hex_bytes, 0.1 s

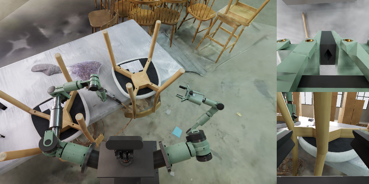R 338 992 598, -91 0 41, 41 -8 91, 75. L -273 1133 577, 0 100 0, 79 0 -61, 0. Camera 1174, 2 86 50, 100 -2 0

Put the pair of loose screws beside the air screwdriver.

8008008008008008000007F87FC7F58007FF80DFFF
